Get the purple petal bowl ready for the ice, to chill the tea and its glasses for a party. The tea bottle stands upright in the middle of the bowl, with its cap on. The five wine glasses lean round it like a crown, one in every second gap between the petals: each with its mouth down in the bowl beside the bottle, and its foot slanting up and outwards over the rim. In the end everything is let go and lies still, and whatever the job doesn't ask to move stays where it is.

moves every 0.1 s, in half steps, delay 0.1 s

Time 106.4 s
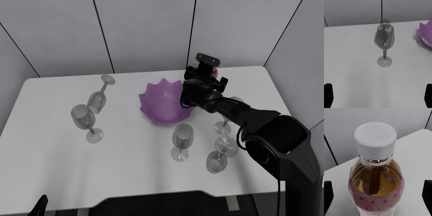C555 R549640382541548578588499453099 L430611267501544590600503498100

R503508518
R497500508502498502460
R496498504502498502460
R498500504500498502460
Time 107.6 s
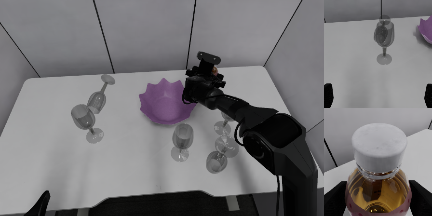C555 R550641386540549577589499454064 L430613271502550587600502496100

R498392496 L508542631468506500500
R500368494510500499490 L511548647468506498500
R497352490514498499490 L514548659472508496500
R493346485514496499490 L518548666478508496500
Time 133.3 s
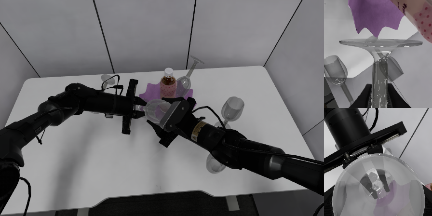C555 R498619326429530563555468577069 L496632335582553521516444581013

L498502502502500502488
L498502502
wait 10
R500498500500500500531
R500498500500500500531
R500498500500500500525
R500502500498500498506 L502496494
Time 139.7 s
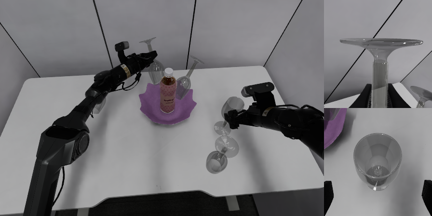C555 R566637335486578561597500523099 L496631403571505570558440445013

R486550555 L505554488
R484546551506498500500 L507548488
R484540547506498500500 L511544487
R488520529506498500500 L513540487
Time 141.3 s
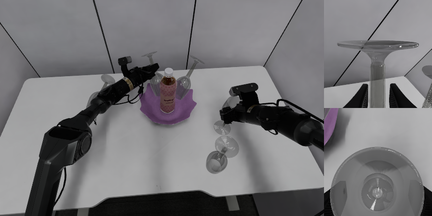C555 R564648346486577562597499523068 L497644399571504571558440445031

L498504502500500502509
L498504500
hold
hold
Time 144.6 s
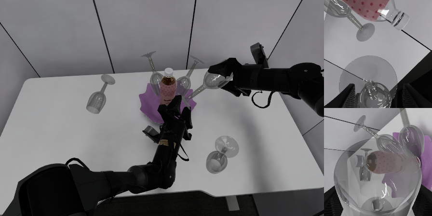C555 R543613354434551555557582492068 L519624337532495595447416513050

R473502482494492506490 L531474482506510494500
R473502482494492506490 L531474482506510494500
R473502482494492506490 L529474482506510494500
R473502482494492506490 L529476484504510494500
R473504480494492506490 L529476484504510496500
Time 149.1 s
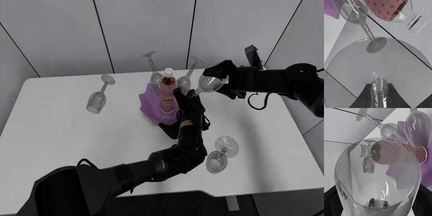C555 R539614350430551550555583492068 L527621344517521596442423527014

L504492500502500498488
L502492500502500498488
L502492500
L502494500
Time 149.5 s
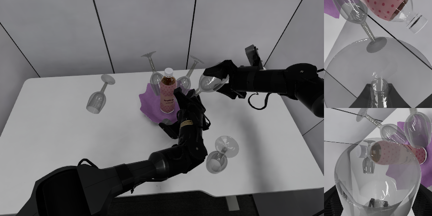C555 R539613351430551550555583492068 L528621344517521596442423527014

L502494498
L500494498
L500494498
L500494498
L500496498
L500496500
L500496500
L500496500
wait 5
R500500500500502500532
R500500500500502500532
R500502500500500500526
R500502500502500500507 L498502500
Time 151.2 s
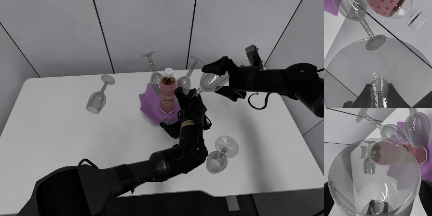C555 R539613351430551550554584491095 L529620344517519597442423526014

L496504502
L496504502
L496504502
R517488489 L496504502
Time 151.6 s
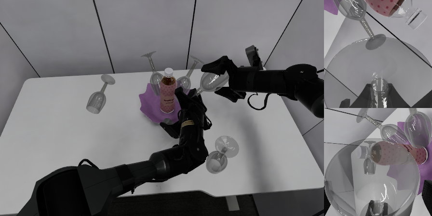C555 R539614351430550551554584491099 L529620344517519597442423526014

R534476480 L496504502
R557462462 L496502502
R572456445496498500500 L496502502
R579466432488502503500 L486504503497502510490
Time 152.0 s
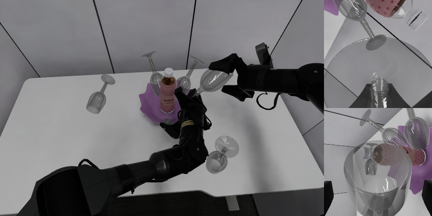C555 R545609348431549553553584492099 L528621344517520597441423526014

R578480424479504506500 L476506504497506520490
R561514428467512516500 L462510505495512534490
R547542433456516521500 L451514506495518546490
R533570436446524528491 L437518505494524558490
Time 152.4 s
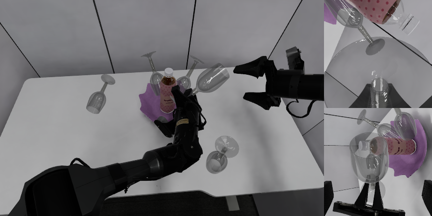C555 R558605338430550551548586481099 L524621344518523596451418529013

R527586436439530534491 L429520505493530566490
R527592432435538535485 L422522502495534572490
R527590430435542535489 L416524500497538574490
R523584428435544537485 L412526497497540574490
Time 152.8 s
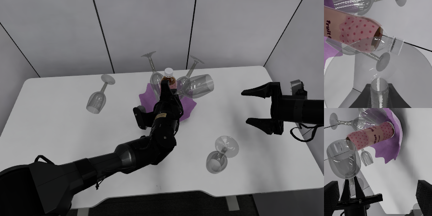C555 R563620327431555547527580446083 L511623345521533592487408537013

R519582427435546537490 L410526495498540574490
R509578428437544541485 L406524501502540576490
R499572430437544543489 L399526507506538577490
R487562431438544546485 L402524521507532573490
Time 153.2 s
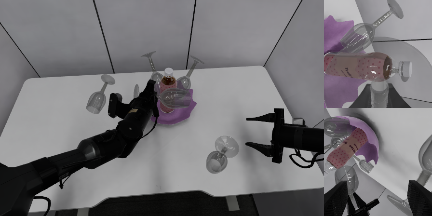C555 R566634315432558545494557418063 L494626346523543587531412535013

R477552434440544548490 L405522535509526569490
R472542442446542548495 L424514552510518557490
R470532448450538546500 L439508566509512545490
R473522460459532539500 L460510577510506533490
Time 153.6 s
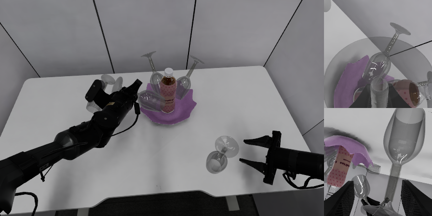C555 R563644304429555544463523410051 L477627353517546587563427526013

R474514466465528534500 L474516582508502525490
R482506479478518522500 L491532564505502516490
R489500489489508515500 L503544544503502510490
R494496496495504510500 L506536523
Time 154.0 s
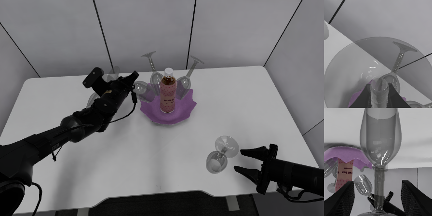C555 R560647299427552545449503414051 L472630365512543589572435522013

R496496498497502508500 L503522512
R494496496495500508500 L500508506
R494496496498500506500 L500504504
R494496496498500506500 L500504504
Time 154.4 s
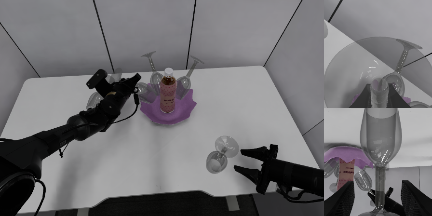C555 R560646299427551546448502415051 L473633366512543589573435521013

R496498496 L498506504
L498506504
L500506502
hold
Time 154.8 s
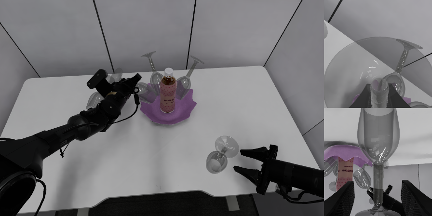C555 R560646299426550546448501415051 L473633367512543589573436521013

hold
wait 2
R483506511 L506520502
R464510521500500502500 L510540505500500502490
R451514532 L514556505
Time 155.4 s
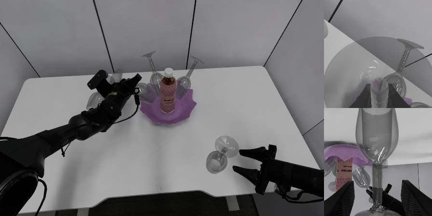C555 R558646299425549545448500414051 L473635367511543590573436522013

R449518540 L518564503
R455518539 L518556499
R461518535 L518548495
R478512524 L513530493
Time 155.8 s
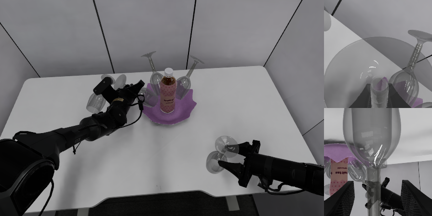C555 R549649304425549544448497414051 L475644369511543590573436522013

R493508516 L509514493
R499504510504502496460 L505510492
R502502506504500496460 L503510492
R504502504504500496465 L503510492
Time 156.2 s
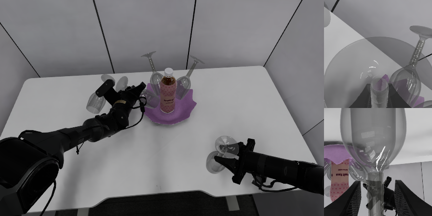C555 R547650306425549545447497415026 L476645369511543590573435522013

R502502502502500496484 L503510492
R502502502502498498488 L503508492
R502502502500500498488 L502508496
R502502502500500498488 L500506498
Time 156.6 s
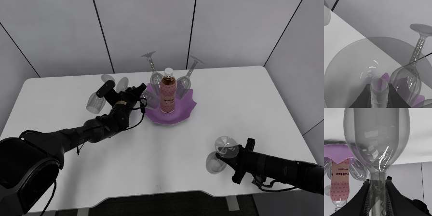C555 R547650306425549545447498415014 L476646368511543590573436522013

L498504498500500502538
L500502498500500502538
L500502500500500502528
L502500500500500500509
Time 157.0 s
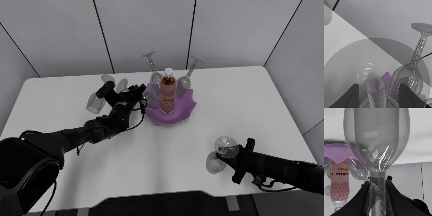C555 R547650306425549545447498415014 L476646368511543590574436522046

hold
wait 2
R500486502 L501496484
R500470502 L503490466
R494448504502496498490 L500488444498502504500
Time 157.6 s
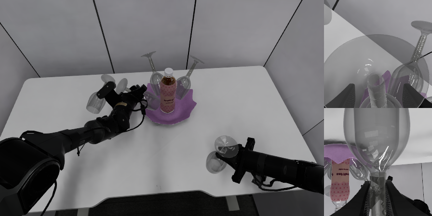C555 R547650307426550546447499415014 L476647367511544589575437522050

R486426503506490500490 L497478430498502506500
R459420513514476497490 L483488439493510516500
R438426521521464494490 L470502452488516525500
R409428535533452488490 L454522469481526537511
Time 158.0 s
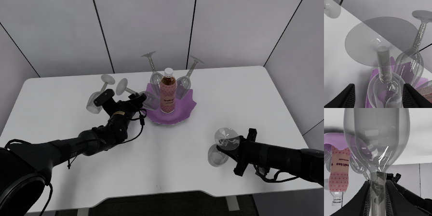C555 R544640310426551543453505412014 L476646356511547588579442521050

R392432548539446485490 L440534477476532546511
R373438557548444479490 L417538488476538550518
R363438560554444476490 L402536495476542550513
R365454560554452474490 L383524511478542547519
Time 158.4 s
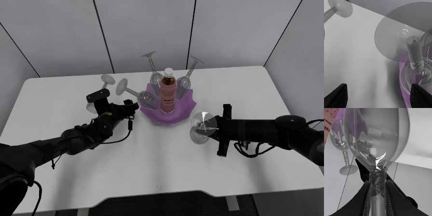C555 R526631320420551531483530406014 L465652353512560579593466512070

R371470559552458476490 L374514525483544545513
R392496552544468479490 L377506539485540537514
R408512545538474481490 L384510544486538531508
R439530534525482486490 L407522537486534521500
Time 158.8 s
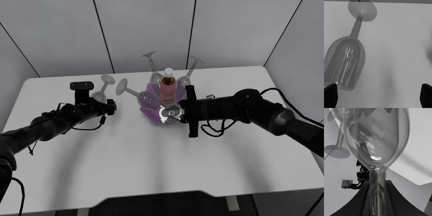C555 R505628330421555527510554417014 L444655358513571570599490492091

R464542527517488491490 L425528533485528513500
R483528515510492497490 L457520517490518505500
R491504507506496500490 L484510505494510502500
R494486502504498504490 L496504498496506500500
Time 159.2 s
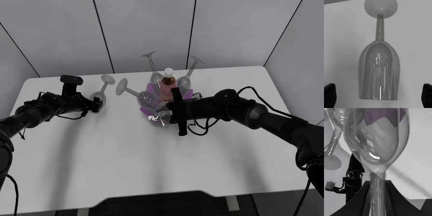C555 R500637334423559526519560422014 L432658363515576563598497480093

R494480500504498504490
R496480498
R496480498
R496484498
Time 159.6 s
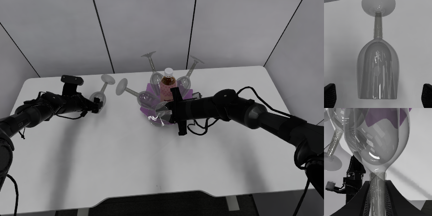C555 R499637335423558527519560423014 L432659363517576562598496478093

R496484498
R498488496
R498490496
R498494496
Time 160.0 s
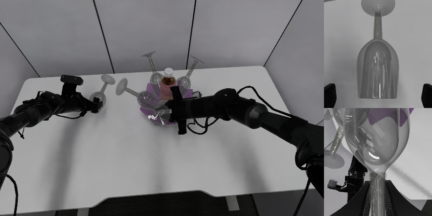C555 R499636335423557527518561423014 L432659363517577562598496478093

hold
hold
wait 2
R500522504 L503518514
R497542508502498502490 L506536529502502502500
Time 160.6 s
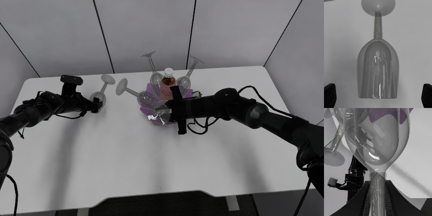C555 R499635335422557527518562424014 L432659363517577562597496478093

R497560512 L509554543
R501578512 L510560551
R507572513 L512552549
R509562513 L515544543
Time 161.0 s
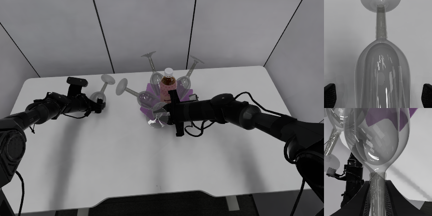C555 R497642336420555526519564425014 L432669369517577561597496477093

R509542509 L512524529
R508530505 L509506517
R508522501 L507496509504498500460
R506520500 L506494506504498500460
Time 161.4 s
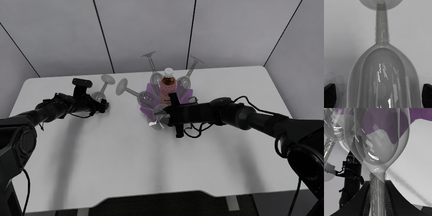C555 R498646337420554527519564425014 L433674373517577561597496477086

R506520498 L506494504502498500460
R508520499 L506494504502498500460
R506518500 L504494504502498500460
R504512500 L502496504502500500460
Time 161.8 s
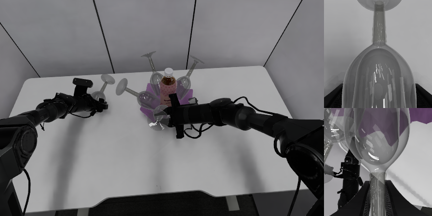C555 R498647337421555526519563425014 L434674373517577562597497477069

R502506500498500500538 L500496502
R502504500498500500538 L500496502
R502504500498500500528 L500496502
R500502498498500500508
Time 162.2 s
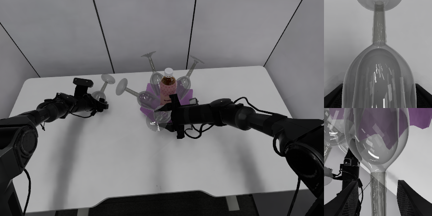C555 R499648337421556526519563424046 L434673374517577562597497477069

hold
hold
hold
R520492496 L500486500
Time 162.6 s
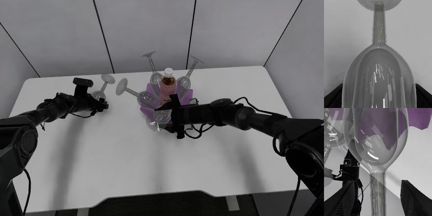C555 R499648338421556526518562424050 L434673374517577562597497477069

R540482495 L500472500
R560466496506498498500 L502450498
R570448499512496497500 L506432496502504500490
R551428512525490492500 L515412483504512500490
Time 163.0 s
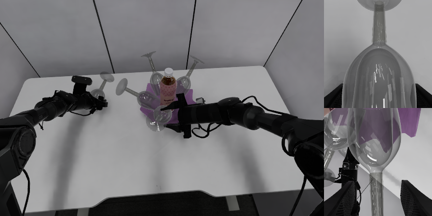C555 R506646337422556527519562424050 L434669374516576563597497478068

R532416524535486487500 L524398472506518502490
R500398528543482485500 L538384453508528503490
R480384527547480485500 L549380439510534505490
R451380508543480489500 L561380428514542507490
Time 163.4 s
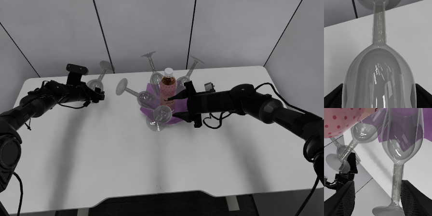C555 R510633342423556531528573438050 L437651371522573565595500468068

R429382489539478493500 L570382425514544505490
R409396485534480497500 L582394418514550505490
R398406492532486498500 L593406411514552505490
R407428509526494500500 L593430407510554507490
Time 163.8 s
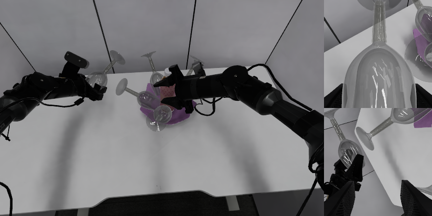C555 R498616341421553531538582458050 L448630360536567565584508446068

R420450528520502501500 L587448406507554509490
R452474527512504501500 L572466417505546508490
R480484521508504501500 L560476424503540508490
R495488512506504502500 L538488451500526504490
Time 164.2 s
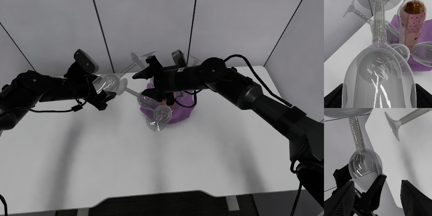C555 R486610342420550533539585466050 L462619347549565558565516426068

R497488508506502502500 L518498471498514502490
R497488508506502502500 L507506484496506500490
R497488508506502502500 L503506488
R498488506506502502500 L503506490
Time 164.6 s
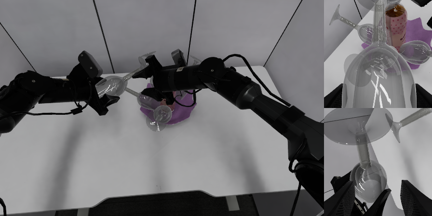C555 R485610343421550534539586466050 L465618344553565554559518421068

R498490504 L503506490
R498494502 L503504492
R500496500 L500502494
hold
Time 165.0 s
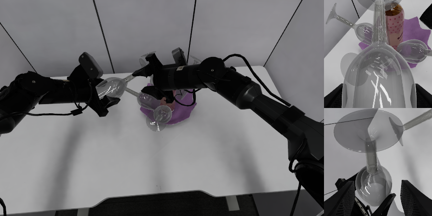C555 R486609344421549536538586467050 L465619342554566553558516420068

hold
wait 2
R487502511
R474506524502500498500
R463518535
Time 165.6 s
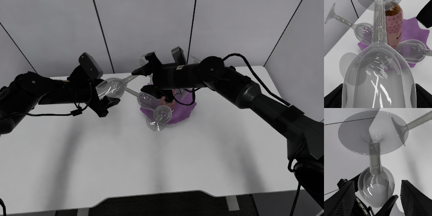C555 R484608345420548536538587468050 L465619342554566553558516420068

R461532539
R465536536
R470534532
R481524519
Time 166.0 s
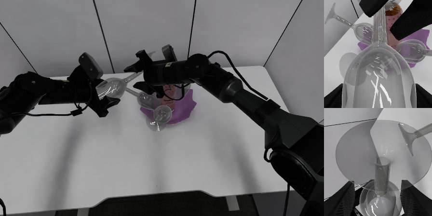C555 R478611351420548536538587469050 L465619342554566553558516420068

R491514509
R498508504500500498460
R500506502500500498460
R500508502500500498466
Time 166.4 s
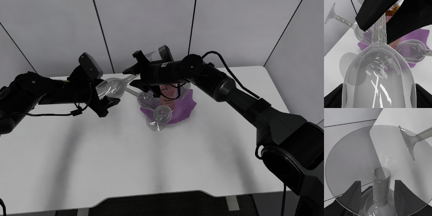C555 R476613353420548536538587469026 L465618342554566553558516420068

R502508502500500498485
R502506502500500498488
R502506502500500498488
R502504502500500500488
R500504502
R500504500
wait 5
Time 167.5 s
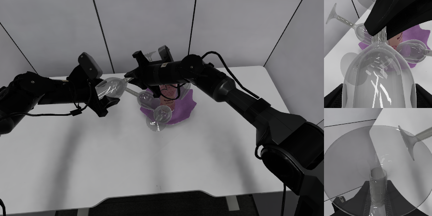C555 R476613352420548536538587469013 L465618342554566553559516421068

hold
hold
hold
L502500500500500500532
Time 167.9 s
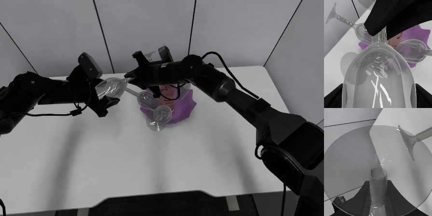C555 R476613352420548536538587469013 L465618342554566553559516421068

L502500500500500500532
L502500500500500500526
R500492500 L502500500500500500507
R500486500
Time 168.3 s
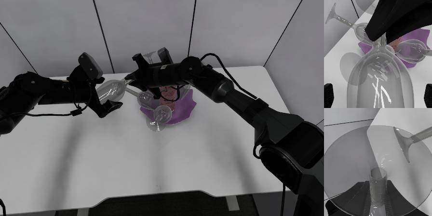C555 R476616353421549536540586469013 L465618342554566553558516420099

R500486500
R500488498
R500488500 L488486493
R500488500 L477474482
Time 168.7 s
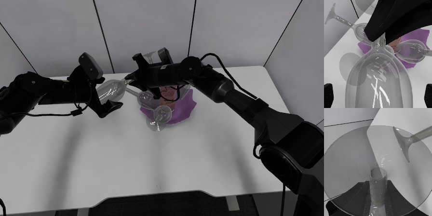C555 R476616353421549536539586468013 L465618342554566553558516420099

R500490500 L460454467
R500494498 L445440458
R500496498 L438432449
L434428443502496502500
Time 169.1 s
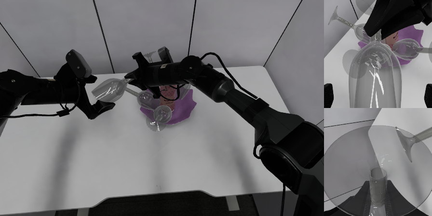C555 R476615353420549536539587468013 L460611336555565552558515420099

R518498499508506499490 L442436444506492502500
R536496499514512499490 L452444446510488505500
R568496501527524494490 L460454449516482505500
R592496503535534493490 L462464449516480505500
